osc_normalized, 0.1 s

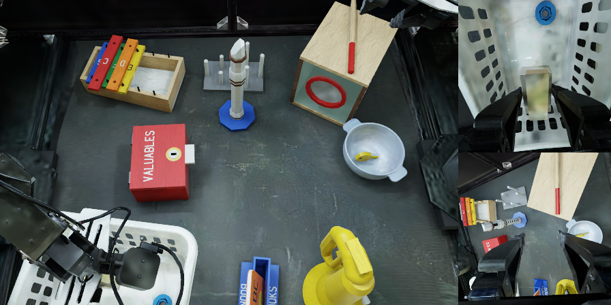R 148 -211 332, 43 24 -87, -19 -92 -35, 45. L -174 230 105, -2 -3 -100, -99 16 2, 38. Camera -296 21 770, 45 -1 -89, -2 -100 -1

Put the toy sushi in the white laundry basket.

[0.000, 0.000, 0.000, 0.000, 0.000, 0.000, -0.50, -0.011, 0.009, -0.055, 0.000, 0.000, 0.000, 1.00]
